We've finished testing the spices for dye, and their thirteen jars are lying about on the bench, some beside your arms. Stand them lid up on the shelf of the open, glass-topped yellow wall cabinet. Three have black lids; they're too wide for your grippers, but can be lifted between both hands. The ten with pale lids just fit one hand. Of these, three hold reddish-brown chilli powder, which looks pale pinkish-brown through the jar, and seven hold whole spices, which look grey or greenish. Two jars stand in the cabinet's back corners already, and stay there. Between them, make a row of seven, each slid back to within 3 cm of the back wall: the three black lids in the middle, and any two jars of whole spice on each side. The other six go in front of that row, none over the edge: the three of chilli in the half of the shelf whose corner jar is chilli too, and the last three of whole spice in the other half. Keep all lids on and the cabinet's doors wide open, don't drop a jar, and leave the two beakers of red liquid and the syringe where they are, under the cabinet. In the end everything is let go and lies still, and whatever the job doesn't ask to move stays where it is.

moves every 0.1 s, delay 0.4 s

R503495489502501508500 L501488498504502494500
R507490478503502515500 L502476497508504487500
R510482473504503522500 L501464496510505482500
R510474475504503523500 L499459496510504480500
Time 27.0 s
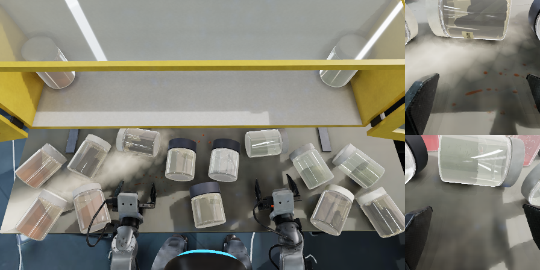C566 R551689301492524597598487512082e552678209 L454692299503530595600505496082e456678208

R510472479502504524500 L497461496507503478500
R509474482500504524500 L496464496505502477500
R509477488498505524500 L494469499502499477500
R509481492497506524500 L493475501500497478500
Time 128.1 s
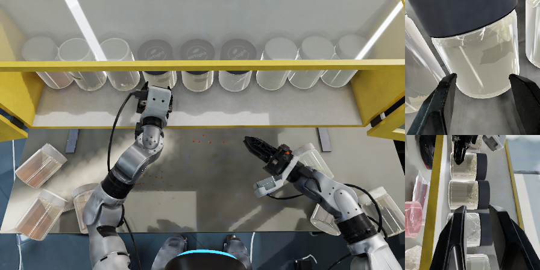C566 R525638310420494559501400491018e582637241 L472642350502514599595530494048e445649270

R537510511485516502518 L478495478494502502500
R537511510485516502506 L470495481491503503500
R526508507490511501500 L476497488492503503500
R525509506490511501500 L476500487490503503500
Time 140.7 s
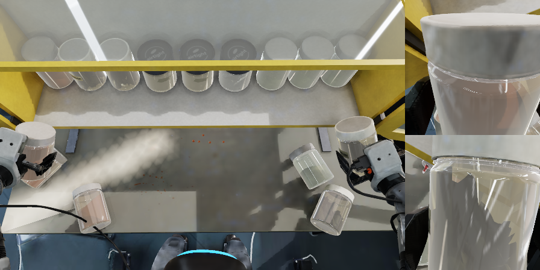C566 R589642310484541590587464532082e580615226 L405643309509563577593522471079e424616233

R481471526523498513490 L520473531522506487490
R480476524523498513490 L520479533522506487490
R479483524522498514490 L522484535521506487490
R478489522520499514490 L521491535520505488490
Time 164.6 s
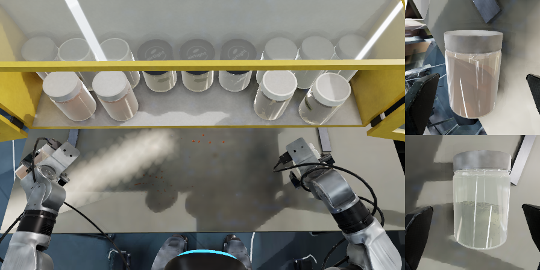C566 R574678307522584549581456539081e579632248 L392680308460578547561561450082e421633243

R504502499 L493500495499498502500
R505502499 L493501495
R504502499 L493501495
R504501499 L494500496
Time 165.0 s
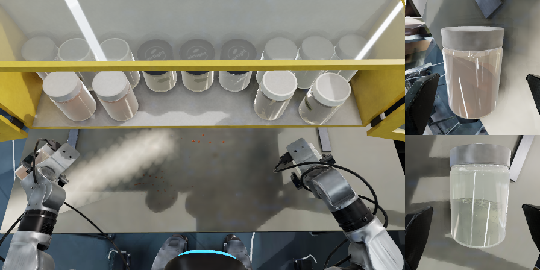C566 R575679306523585548581456539081e579631249 L391681308459578547560562450082e421634243

R502501500 L495500497
L497499498
L498499499
hold
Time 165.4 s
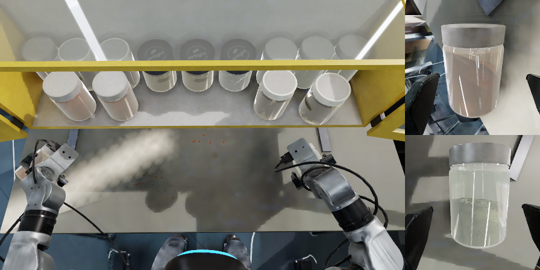C566 R575679306524585547581456538081e579631248 L391681307458578546560562450082e421634243

hold
hold
hold
R504510504500500499500 L491506504501499500500
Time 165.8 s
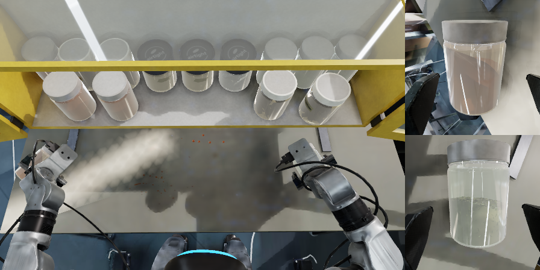C566 R576679306524585547582456538081e579631249 L390681307457578546560563450082e421634244

R509520508 L483511508502498501500
R509517507 L486510507
R509516507 L489511506
R507516507 L490512506
R507518507 L491514508
R506514505 L493511505
R505511505 L495509504
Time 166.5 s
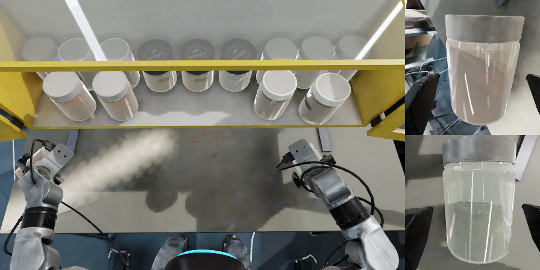C566 R578684308524585547582456537081e579634249 L385684308455577546561564453082e422638246

R504509504 L496508504
R504508503 L497508505
R504509502 L498508505
R504509502 L498508504
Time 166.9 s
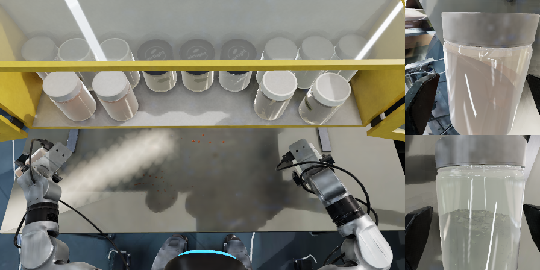C566 R580689310524585547582456537081e578636250 L382687310455576546561564453082e424641249

R503509503 L498508504
R503505502 L499505503
R502503501 L501502502
L503502502
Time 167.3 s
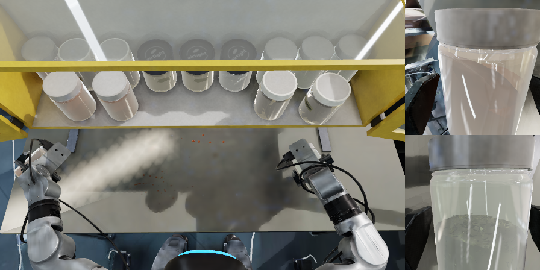C566 R581693311524585547582456537081e577637251 L380690312454576546561564453082e426643252

L504502503
L503502502
L504502503
L503501503
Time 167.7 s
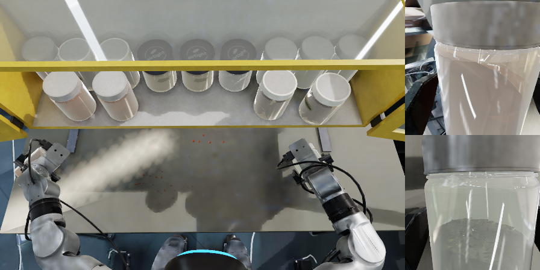C566 R582694312524585547582456537081e577638252 L379691312454576546561565454082e427644254

L503501502
L502501501
hold
hold
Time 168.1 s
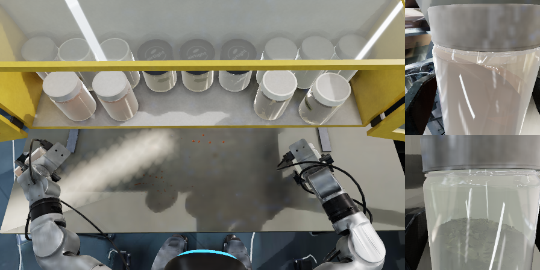C566 R582694312525585547582456537081e577638252 L379691312454576546560564453082e427644254

hold
R500499500500500499468 L499500499500499500469
R500499500500500499468 L499500499500499500469
R500499500500500500472 L500500499500500500472
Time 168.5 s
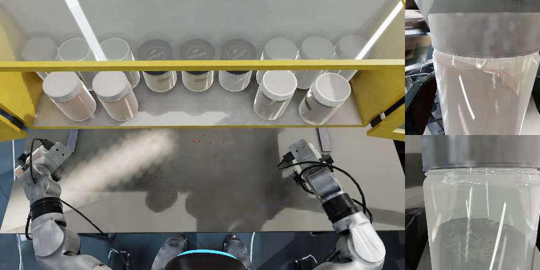C566 R582694312525585546582456538081e577638252 L379691313455576546560564452082e427644254

R500500500500500500472 L500500500500500500472
R500500500500500500472 L500500500500500500472
R500491499 L500492498
R500483499 L502483498
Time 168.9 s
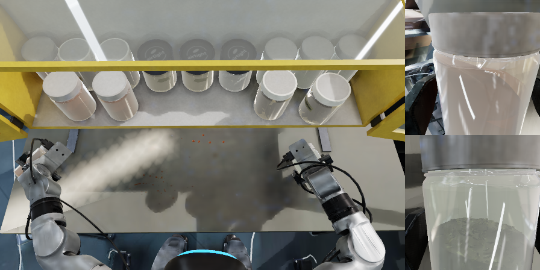C566 R582694312525585546581456538079e577638252 L379691313455576546560565453079e427644254

R496476496501499501490 L506475497501501499490
R494474495502499502490 L509470497502502498490
R488470492504498504490 L515468495502503496490
R483468491505496505490 L522469494502504493490
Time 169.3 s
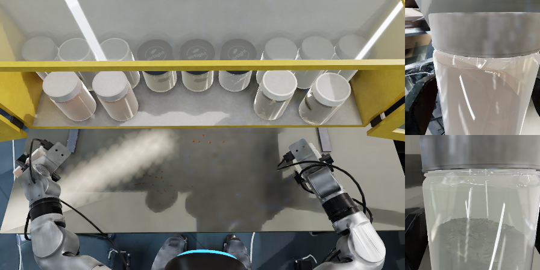C566 R582693312525585546581455538079e577637252 L379690312455577545560564452079e426643253

R487478494504496504490 L517478498502503495490
R492488498502498503490 L509486502503502497490
R496496502 L504494504
R498496501 L500493504
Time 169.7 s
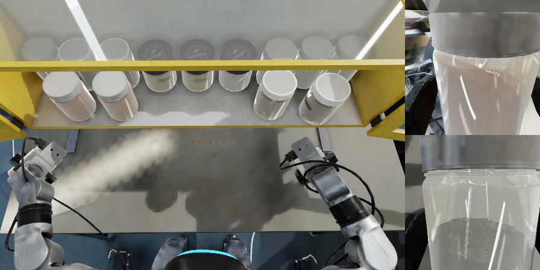C566 R580684309523584548581456538079e579633249 L382682308458579545562561450079e423637248

R499497501 L498492503
R499497501 L498492503
R500498501 L498493503
L498496502
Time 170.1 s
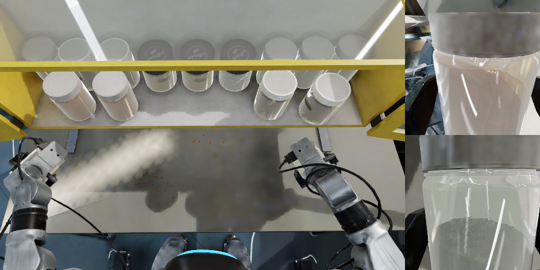C566 R577680308520584550581457540079e580631247 L386679307463581545564558449079e422634245

L499497501
L498498500
hold
hold
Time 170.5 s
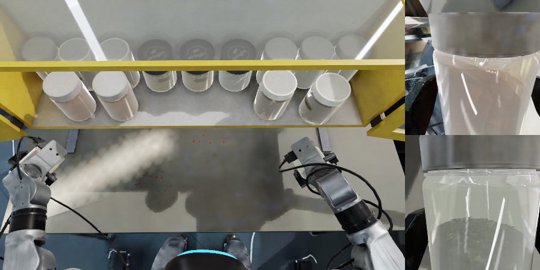C566 R577680308519584551582458539079e580631247 L386678308463580547563559450079e422634245

hold
R488489496504496503490 L514489497500502495490
R476478493508493507490 L528478494500504490490
R462466490511490510490 L547469491501507484490
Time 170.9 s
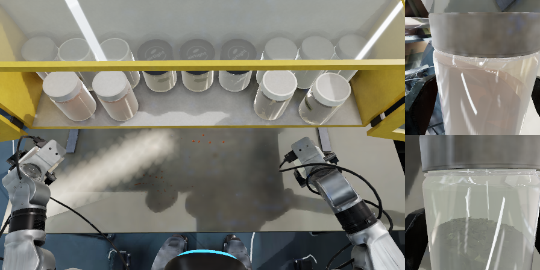C566 R577680309519584551582458539079e580630246 L386677308463580547563559450079e422633244

R453462489513488513490 L558469491502508480490
R449460491514487514490 L566469494503509478490
R449460494515488514490 L568469497505509478490
R455466499513490513490 L562476499505509480490
R463472500511492511490 L554482501505508483490
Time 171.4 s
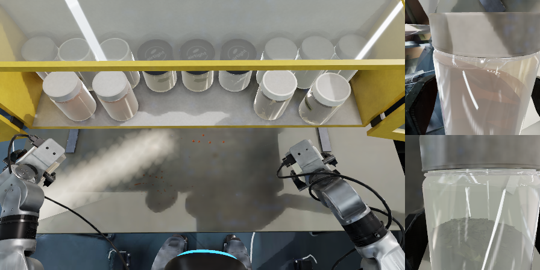C566 R570672306510579560582459541079e581627241 L394668305472582549566554448079e422626239

R471476502510494510490 L547485503506506485490
R480482502508496507490 L534489501504504489490
R480481505508496508490 L532489502504504489490
R479481506508496508490 L535488504505504488490
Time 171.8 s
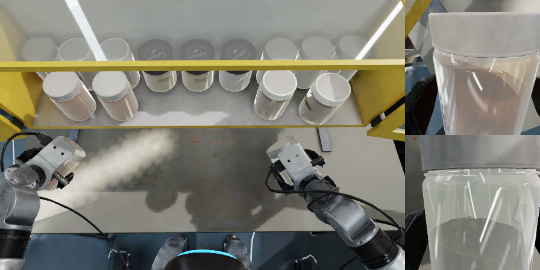C566 R554659305491568572581463545079e582622235 L413657303494583555571542444079e424615233

R475478507510496510490 L541483506508505487490
R481484505508497507490 L530488504505504490490
R481483507508497508490 L529489505506504489490e496507500
R479481509509497509490 L532487508508504488490e495509502
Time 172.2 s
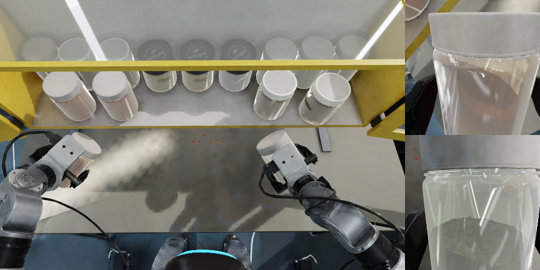C566 R547652306482559578582465546079e582622235 L425651303507580560573537442079e425612230

R476478510510497511490 L538488508508505487490
R477477511512497511490 L537493507506505487490
R477477512512497512490e497518517 L540487510508505485490
R480478512512498511490e497519517 L537485511509505486490
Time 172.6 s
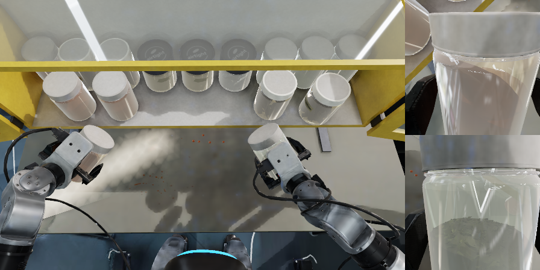C566 R540646308474549583583467545079e582623236 L436644305519572567574535443079e425612229

R480477513512499512490 L538483513511505485490
R483475516514500512490 L538481515513504485490
R484481513511499511490 L535484513511505486490
R486481515512501511490 L533485514511504485490
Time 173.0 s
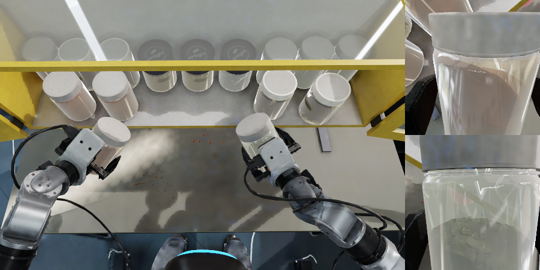C566 R531640311465534587585472545079e581627241 L447640308530562573576530443079e424614230

R484483517512501512490 L533483518512502484490
R485487514510500510490 L528487514510502486490
R489486516512502511490 L525486517511501486490
R487487519513503513490 L525485521513500484490
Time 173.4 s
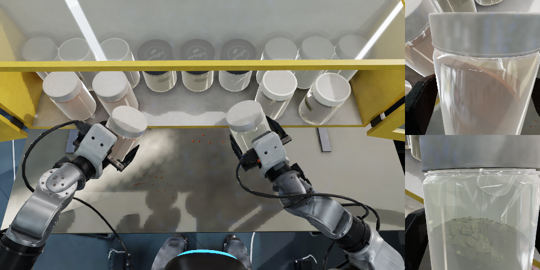C566 R525632316461516590587476542079e579634247 L458634312540546579579527444079e423617233

R485489524515503517490 L528488528515499480490
R488493527515504516490 L524492530515497479490
R492499529514505515490 L519497533514495481490
R492503527512504512490 L512499532513494484490
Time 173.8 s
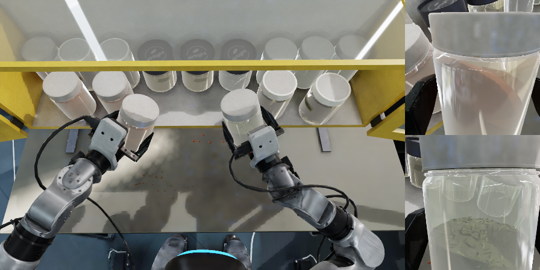C566 R520628321461499592591483539079e575640253 L467630318546529584582521447079e423621239

R494504521509503508490 L508501525510495488490
R494506514507501505490 L505503519507497491490
R493506510505500503490 L505504514505499493490
R493506507504499502490 L505503512505499495490
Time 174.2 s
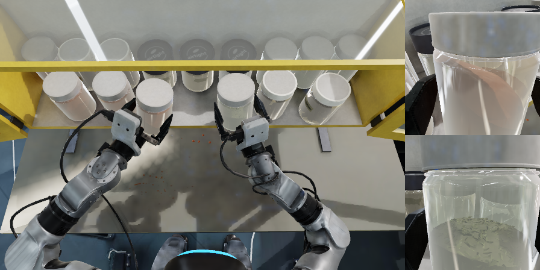C566 R517627332469478593595497531079e567650259 L476629328547506588588509453079e424632250

R492504505503498501490 L506503509504500496490
R491503502503498501490 L507502506503501497490
R491503501502498500490 L507501504502502497490
R490503500502497500490 L508502503502503497490
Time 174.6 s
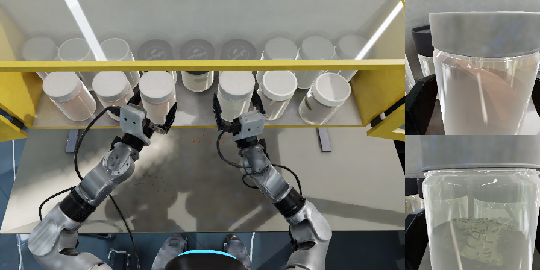C566 R518631339476470592597501526079e560655262 L476633336541496591591503459079e428639257

R489504500502497500490 L509502502502503497490
R488504500502496500490 L509503502501503498490
R489502499502496500490 L509503501500503499490
R490499497502497500490 L508503500500503499490
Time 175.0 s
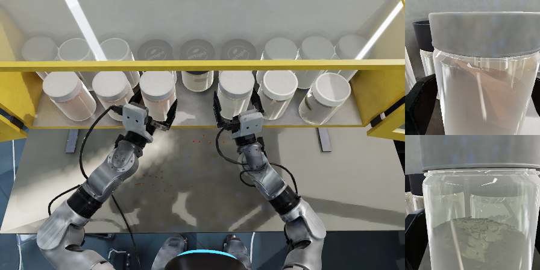C566 R518632341477469592597502525079e558657262 L476635338539495592592503461079e429642258

R489497495501497500490 L508502499499503499490
R489497495501497500490 L509502499499503499490
R489497495501496500490 L508502499499503499490
R490497496501496500490 L508502499499503499490
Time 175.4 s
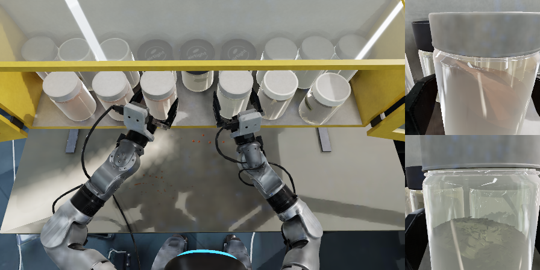C566 R518635342477469592597501525079e557657262 L477635339539492592592503461079e430643259

R491497496501497500490 L507502498
R494497497 L506502499
R496497498 L505502499
R498498500 L504502499
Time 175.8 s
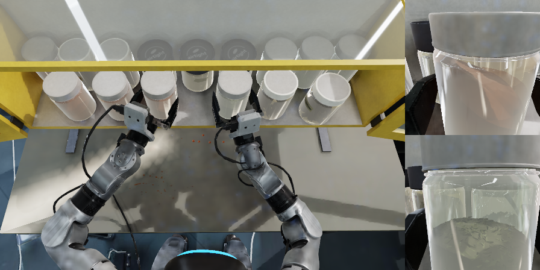C566 R517635342476469592597501526079e557658263 L477635339540492591592503461079e430643259

L502501499
L502501499
L501501499
hold
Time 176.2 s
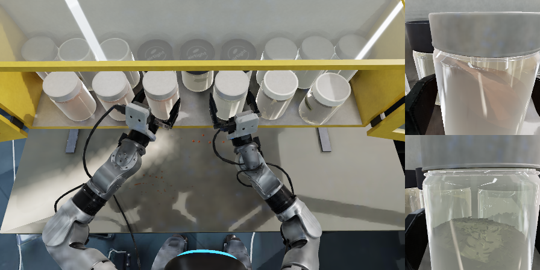C566 R516634341474468591596501528079e557658263 L478635339541492591591502459079e431643260

hold
hold
hold
R500499500500500500514 L500501500500499500514
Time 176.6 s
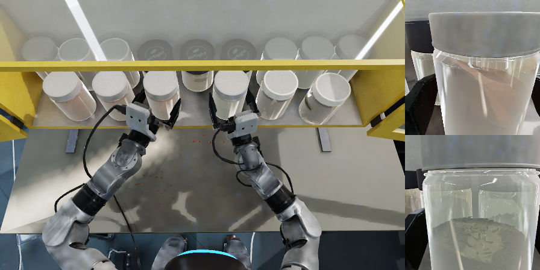C566 R516634341474468591596501528079e557657263 L478635339541492591591502459079e431643260

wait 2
R501502500 L498497501
R501503500 L498496501
R501503500 L498496501
R505503490 L494496490
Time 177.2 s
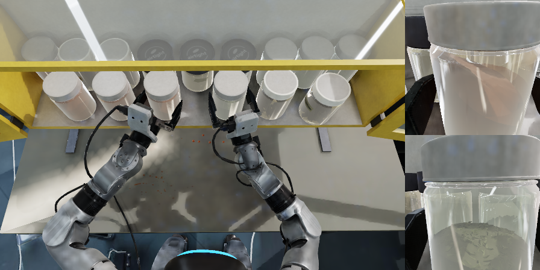C566 R515633341474467591596501528081e557657263 L479636339542494591591503458081e431644260

R508503480 L490497479
R508501472 L488498467
R507499470 L488495463
R505499480 L492493474502502499500
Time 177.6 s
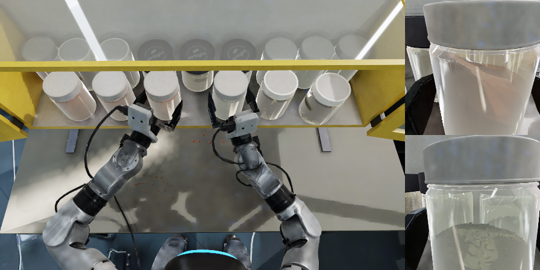C566 R515633340474467591596501528081e557657262 L479636338541493591591502459082e430643258

R511501479501499501500 L491494476503503498500
R521504476501499502500 L483497474503502499500
R527505473 L478501472
R527500475503499503500 L483495475504502499500
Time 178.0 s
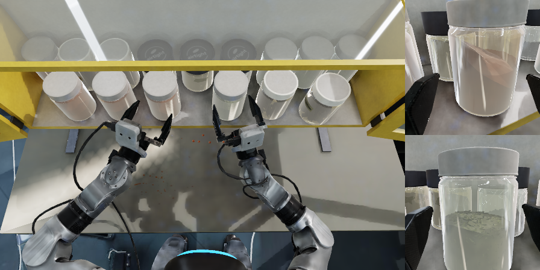C566 R518634332473468591596500528081e564659257 L472637329540494591592503460082e424640250

R532500479503499503500 L482494480505501499500
R535502481503499502500 L479497482504500499500
R525499487503499502500 L486496488503500499500
R527499490502500502500e509499479 L483498489503500499500
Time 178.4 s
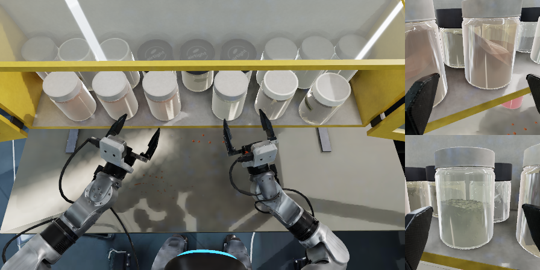C566 R525636324474468591596500528081e571659249 L465638320541494591591504460082e421633240

R532501491e509498476 L478503487502499499500
R543503490501503501500 L472506484502498500500
R530499493502502501500 L479504489501497500500
R531499494502503501500 L477504487501496501500
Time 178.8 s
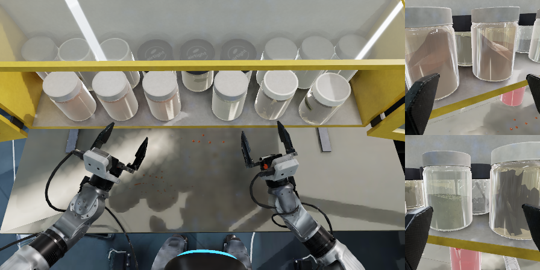C566 R535638317473465590596501529081e577657238 L459637314542489590591504458082e421624236

R534501494 L474507484501496501500
R539503494500504500500 L470508481501496501500
R533500495500503501500 L473507484501496501500
R527500496500503501500 L477507486500496502500
